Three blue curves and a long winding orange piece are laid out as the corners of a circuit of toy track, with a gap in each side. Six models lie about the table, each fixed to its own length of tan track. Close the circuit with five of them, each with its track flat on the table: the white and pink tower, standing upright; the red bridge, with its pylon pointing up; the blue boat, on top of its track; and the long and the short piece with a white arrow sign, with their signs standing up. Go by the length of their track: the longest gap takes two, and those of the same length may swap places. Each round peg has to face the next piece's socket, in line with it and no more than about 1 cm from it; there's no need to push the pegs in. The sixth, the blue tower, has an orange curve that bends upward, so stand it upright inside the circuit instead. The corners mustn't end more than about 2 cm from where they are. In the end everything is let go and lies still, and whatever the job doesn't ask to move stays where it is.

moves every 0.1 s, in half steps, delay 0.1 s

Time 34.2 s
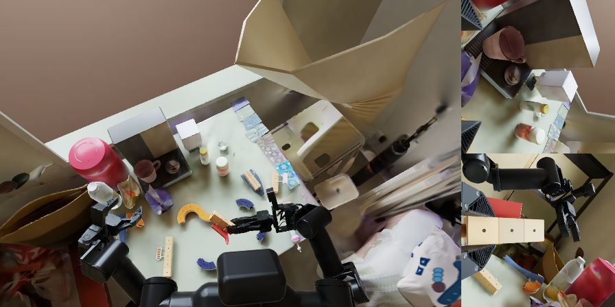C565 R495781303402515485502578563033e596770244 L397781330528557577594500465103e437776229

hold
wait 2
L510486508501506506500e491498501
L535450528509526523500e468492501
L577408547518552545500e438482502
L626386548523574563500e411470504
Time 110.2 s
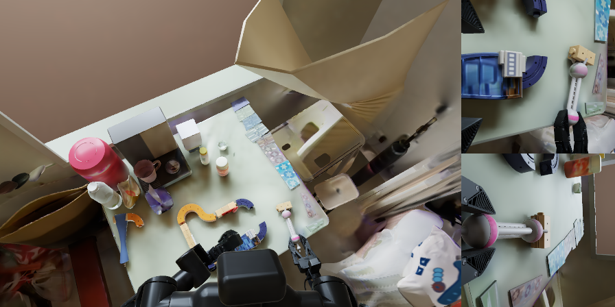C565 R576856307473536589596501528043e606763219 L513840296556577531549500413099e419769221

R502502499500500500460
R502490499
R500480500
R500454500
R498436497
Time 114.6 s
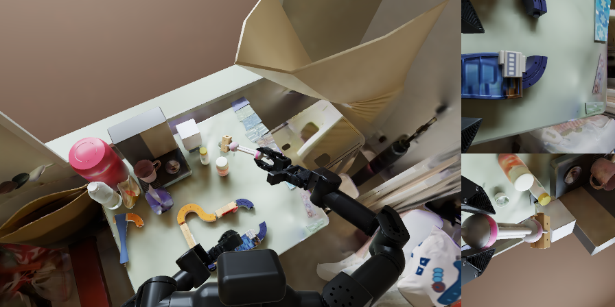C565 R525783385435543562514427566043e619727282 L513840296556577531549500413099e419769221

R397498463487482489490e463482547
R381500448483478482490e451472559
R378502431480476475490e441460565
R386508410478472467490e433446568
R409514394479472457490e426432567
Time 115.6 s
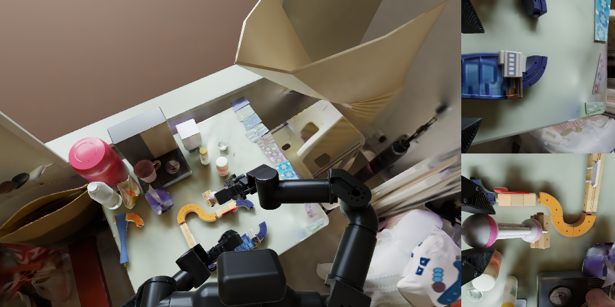C565 R498794343473595518452471583043e589700307 L513840296556577531549500413099e419769221

R619486457502498433490e428410503
R621472473506504440490e437420496
R607464485507506449490e447434492
R582466493505504462490e462450490
R550478498506502478490e477470493
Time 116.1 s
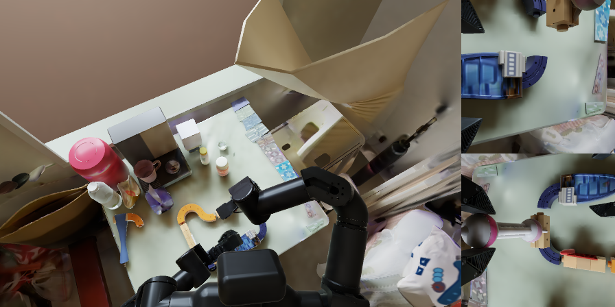C565 R528789333528594518446500584043e572681308 L513840296556577531549500413099e419769221

R522490501504502491490e491486496
R504496500
R502500499
hold
hold
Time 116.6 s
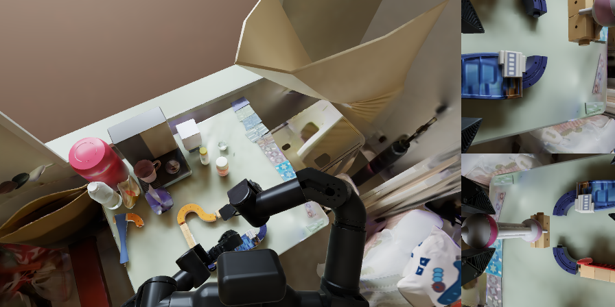C565 R531788333532593519447501585043e570680308 L513840296556577531549500413099e419769221

R500520500
R499542498
R501564495498500501490
R500574493
R502558492
R500550493e502550508
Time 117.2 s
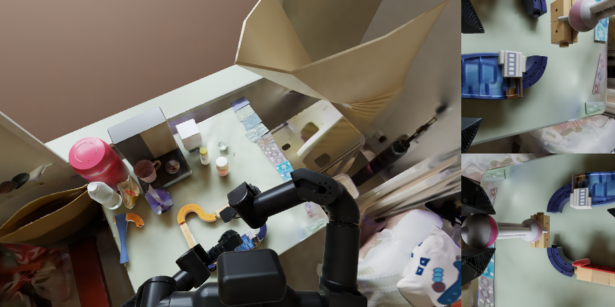C565 R531801332532593519447501585043e568688310 L513840296556577531549500413099e419769221

R499552498e504554507
R502550487
R503536493
R499526498
R499522498
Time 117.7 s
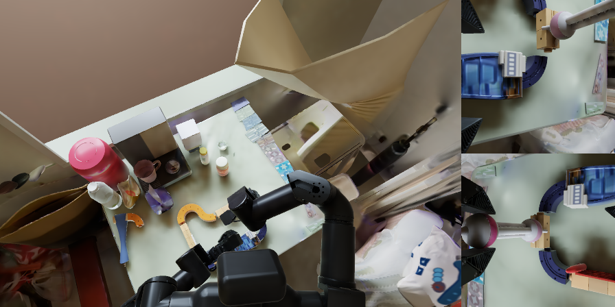C565 R531810333532593519447500585043e568698311 L513840296556577531549500413099e419769221

R499522498
R501522497e507524500
R501522497e509526499
R502522492
R501520497
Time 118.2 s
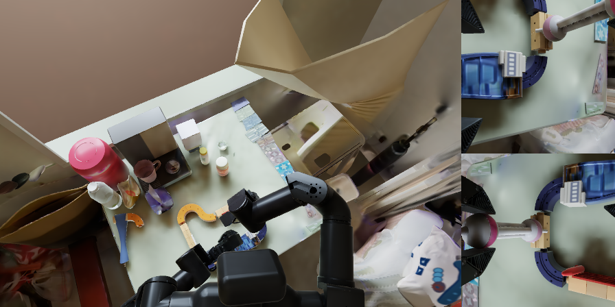C565 R531814332532593519447500585043e567702311 L513840296556577531549500413099e419769221

R500518500
R502516499
R499514498
R499508498e509514499
R499504498e509512499
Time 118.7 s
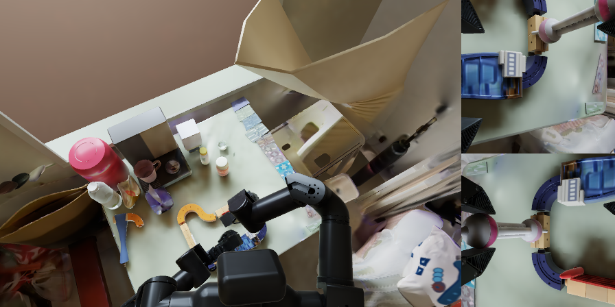C565 R531818333532593520447500585043e567705311 L513840296556577531549500413099e419769221

R501504495497500502530
R500502496498500501530
R500502496498500501526
R499500498500500500511
hold
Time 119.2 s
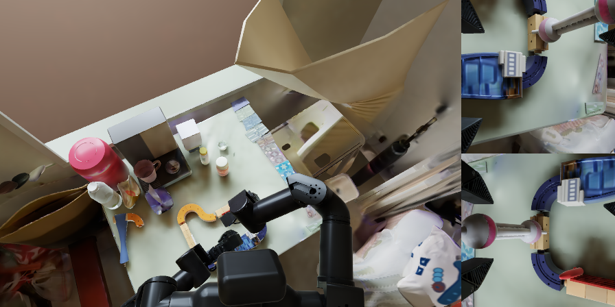C565 R531818332532593519447501585070e568706311 L513840296556577531549500413099e419769221

hold
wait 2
R495486499
R490470494
R480444493
R473428490
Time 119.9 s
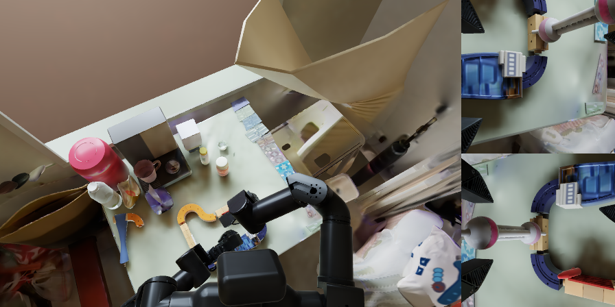C565 R530814331532593518447502585071e568704311 L513840296556577531549500413099e419769221

R470420492
R472420491
R476434495
R482450497
R493474500
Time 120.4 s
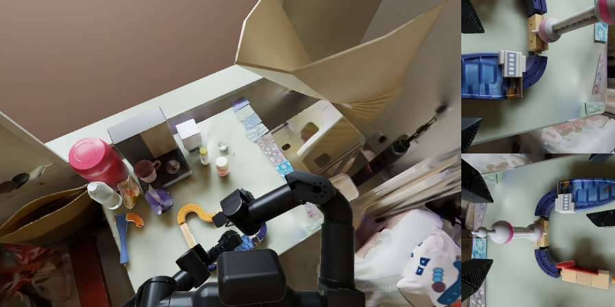C565 R524796327532593518447501585071e566694311 L513840296556577531549500413099e419768221

R497490502
hold
hold
L486478499
L471456498
L462446502
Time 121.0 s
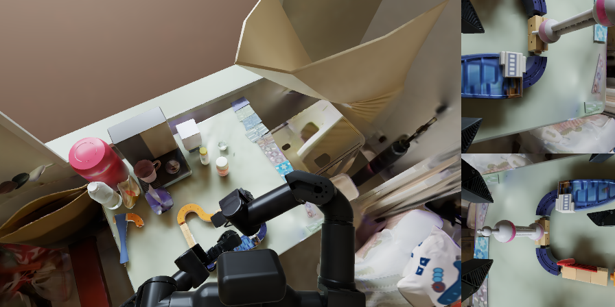C565 R523795328531593519447501585071e565692311 L512837296556577531549499413099e418768220

L462446499
L477468500
L493490500
hold
hold
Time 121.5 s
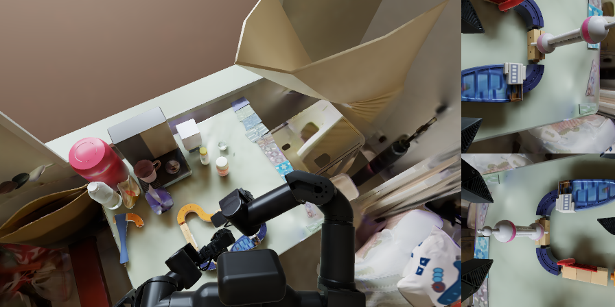C565 R523795328531593519447501585071e565692311 L506829296556577532549500413099e412764219

hold
L494500506503500501500e497498499
L480502521508498505500e493496497
L456506540514496508500e490492494
L435508559522496513500e484486489
L413510568527496519500e480482486
L399504574531498521500e477478485
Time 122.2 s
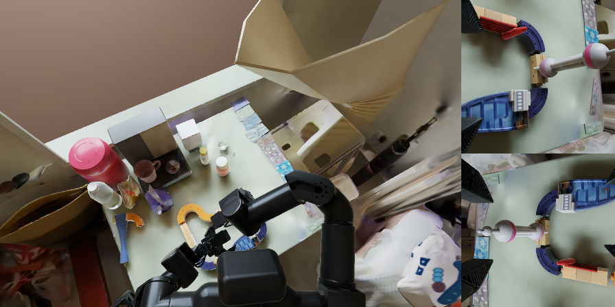C565 R523795328531593519447501585071e565692311 L496829306550575543551515415099e410762217

L384500576535502528500e474474483
L375494572537506534500e472472484
L375488560537512539500e469466483
L376486550537520543500e467462484
L381490535533528548500e466460485
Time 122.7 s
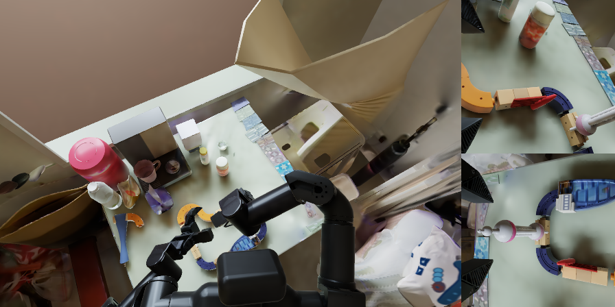C565 R523795328531593519447501585071e565692311 L464825327532566568530561427099e402754213

L387496518528534551500e465458488
L394504502523540554500e466456490
L398518484516544558500e465454493
L398530470505546560500e467454496
L395542456499548561500e469454499
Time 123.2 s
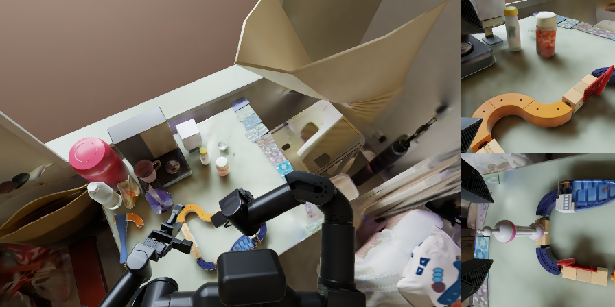C565 R523795328531593519447501585071e565692311 L438826327526567569467574441099e394743211

L382550447494546560500e470454501
L372554434485544558500e473454505
L364550427481542558500e475458505
L356544425477536555500e479460508
L353536424474532550500e480464509
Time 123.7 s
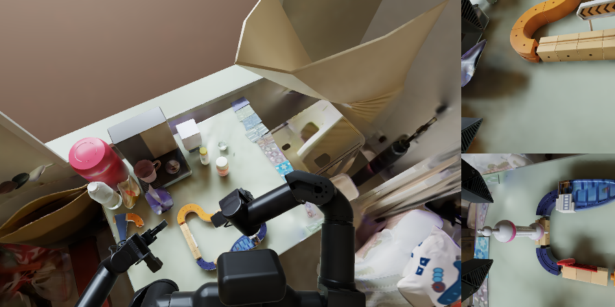C565 R523795328531593519447501585071e565692311 L409838312513584553418540458099e388733212

L356524430474526546500e484468512
L365512436475520540500e486472511
L380504443476518535500e487478510
L400496457481512527500e491482508
L427494471486508520500e494486506
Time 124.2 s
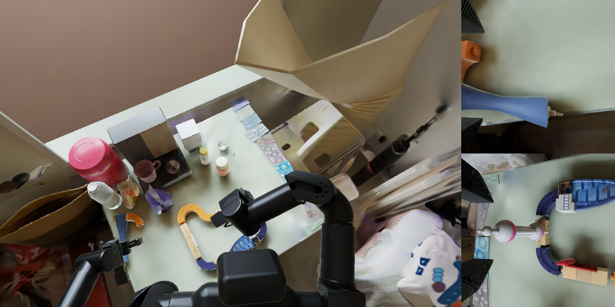C565 R523795328531593519447501585071e565692311 L376842296489594533404498473099e384726214

L457496482491504512500e497492502
L483498491e500496500
L495500496
hold
hold
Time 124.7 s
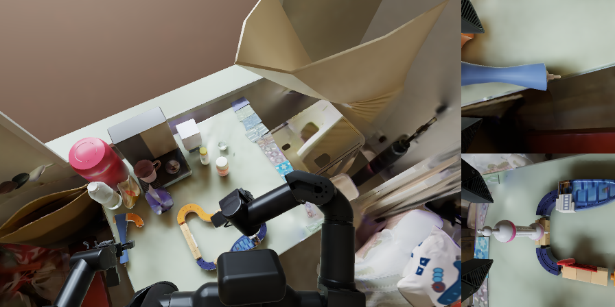C565 R523795328531593519447501585071e565692311 L368841293483594528403489476099e383725215

hold
L498512504500500500465
L496522509502500499465
L498526513501502497471
L499518510499502498488
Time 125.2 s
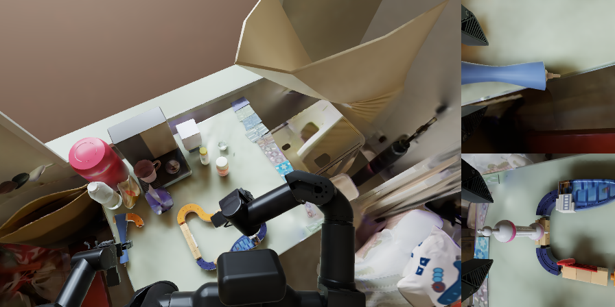C565 R523795328531593519447501585071e565692311 L367845293483594528403490476066e383726218

L495518512
L496522514
L496526514
L498524515
L498524515
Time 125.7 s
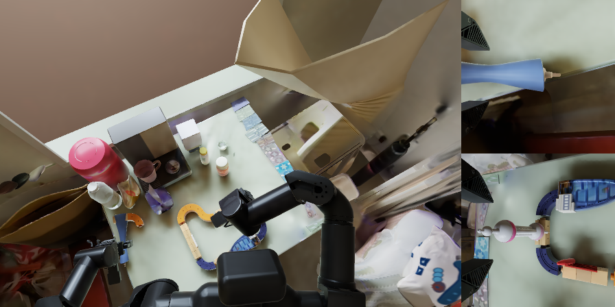C565 R523795328531593519447501585071e565692311 L366851295483595528403490477064e383729222

L499526517
L501522513
L503514512
L502512508
L502508503502500499460
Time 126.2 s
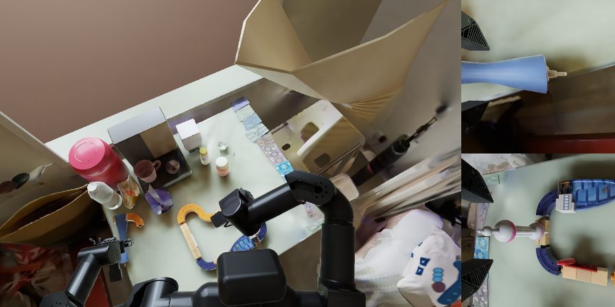C565 R523795328531593519447501585071e565692311 L365855298483594528403489477064e385733225

L504504502502500499460
L503502501502498499460
L503504498499498498464
L503504498499500498471
L504502500500500500471
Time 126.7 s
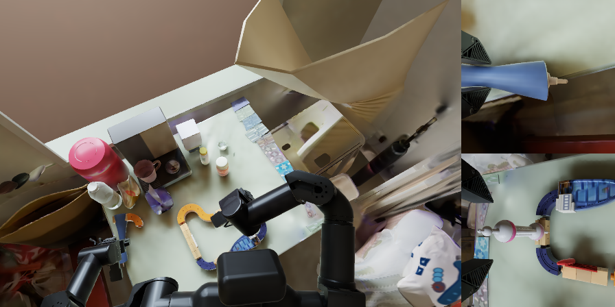C565 R523795328531593519447501585071e565692311 L365856298483594529403490477030e385733225

L503502498500500500471
L503488498
L503472498
L500438500
L499414498
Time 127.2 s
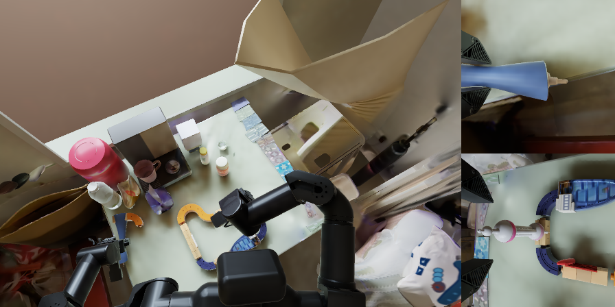C565 R523795328531593519447501585071e565692311 L366849298484594529403491475030e384730223

L519408496
L541412490
L560412495
L563410500
L564408506
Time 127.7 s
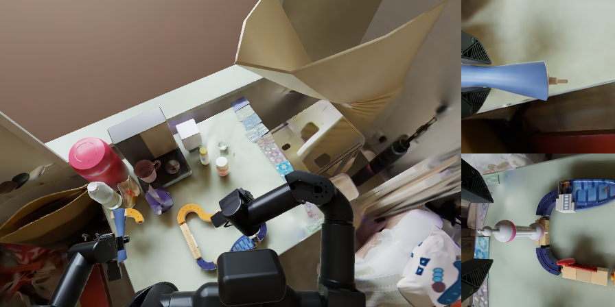C565 R523795328531593519447501585071e565692311 L375828298483595528403490476030e383722216

L562406507
L562406510
L562406510
L552422509
L541436506
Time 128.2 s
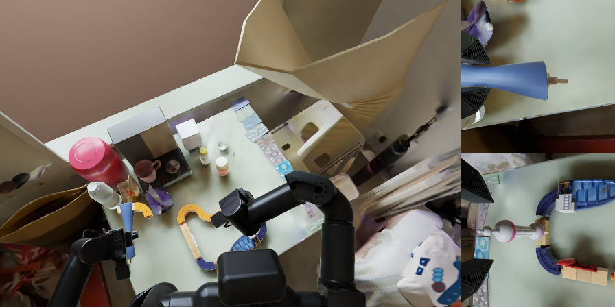C565 R523795328531593519447501585071e565692311 L391805299484595528403490476030e384721211

L523466503
L505490504
L500498500
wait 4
L511506496499498494490e502502499
L544524483497494479490e506510490
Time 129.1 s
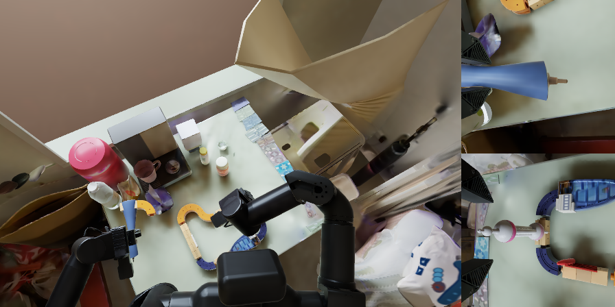C565 R523795328531593519447501585071e565692311 L396799299484594529403491476030e384721211

L588544469493484457490e513520478
L631552457490476436490e521530469
L663546457490466420490e529540462
L683528468488456409490e536546455
L688504484486446401490e545552455
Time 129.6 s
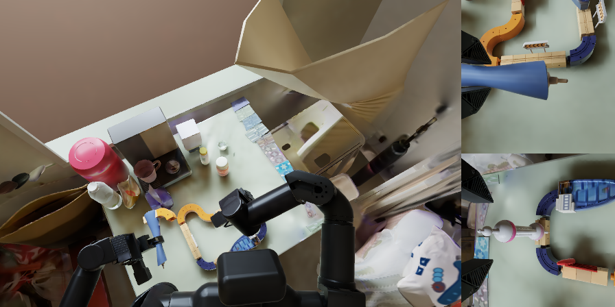C565 R523795328531593519447501585071e565692311 L433808291537590524424544452030e390728203

L677482509485438397490e553556452
L651470531484430398490e562558452
L618468546481424402490e568556455
L587478553475422408490e573554459
L562500549471426415490e573550466
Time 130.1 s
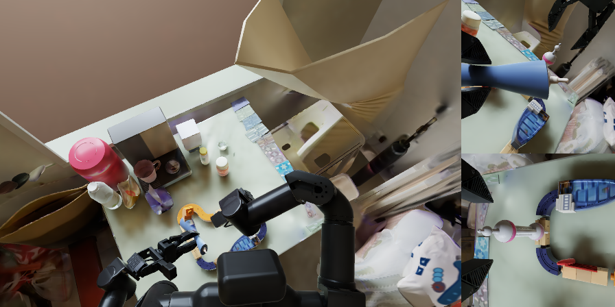C565 R523795328531593519447501585071e565692311 L468801300573539556525561425030e404741193

L545522541467430424490e573546473
L540542528464438435490e570540477
L540552513466448446490e564534483
L539550503470460457490e554528489
L536540497477472469490e540520493
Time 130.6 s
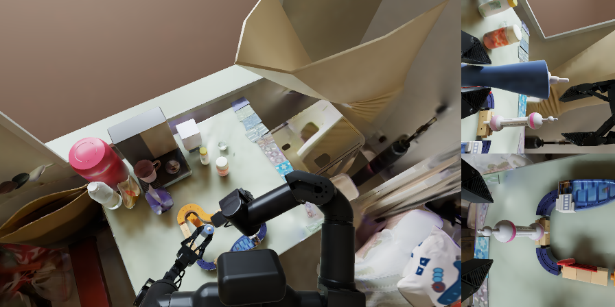C565 R523795328531593519447501585071e565692311 L476810307553525581581514443030e419750187

L524524497487484482490e524512497
L513508499496496493490e510506501
L504502502
hold
hold
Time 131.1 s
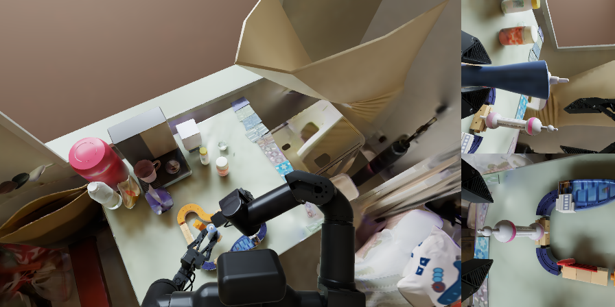C565 R523795328531593519447501585071e565692311 L479814306548526584587500450030e423752186

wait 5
L501510497
L500522496497498499490
L498528497
L500526500
L500528500
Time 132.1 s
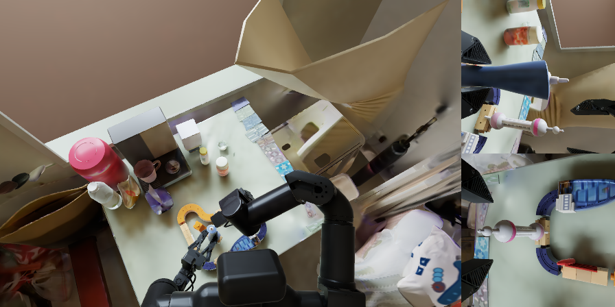C565 R523795328531593519447501585071e565692311 L479819306547527584587499451030e425754187

L500528500
L500522500
L501522502
L501526502
L501518502
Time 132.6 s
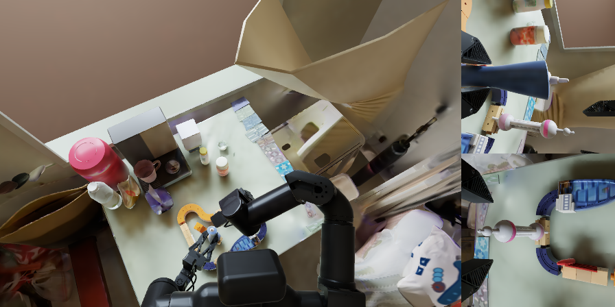C565 R523795328531593519447501585071e565692311 L479825305547527584587499451030e427757189

L499508503
L501506502
L500506500
hold
L500502500500500500535
